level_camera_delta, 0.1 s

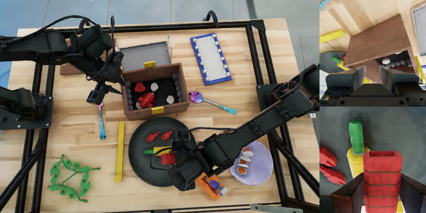R 40 681 7, -44 90 -1, 5 1 -100, 35. L -135 616 238, 54 81 -22, 34 3 94, 29. Camera 748, 0 96 27, 100 0 0

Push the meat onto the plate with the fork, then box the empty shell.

R500500500500500500465 L449516495493546489499
